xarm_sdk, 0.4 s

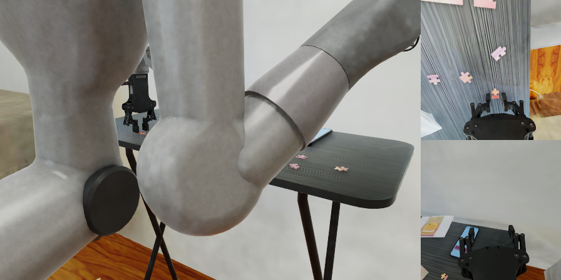R 459 -315 232, 92 28 -26, 29 -96 -2, 70. L 318 204 21, 0 0 -100, -99 11 0, 23. Camera -292 -451 238, 78 56 -28, 58 -82 0
right.set_servo_cartesian([458.6, -314.5, 232.1, -174.9, -75.0, 11.8])
right.set_gripper_position(850)
left.set_servo_cartesian([317.6, 204.5, 21.2, 179.8, 0.1, -96.6])
left.set_gripper_position(282)

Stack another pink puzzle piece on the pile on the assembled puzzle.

left.set_servo_cartesian([318.4, 203.6, 8.9, 180.0, 0.1, -96.8])
left.set_gripper_position(206)
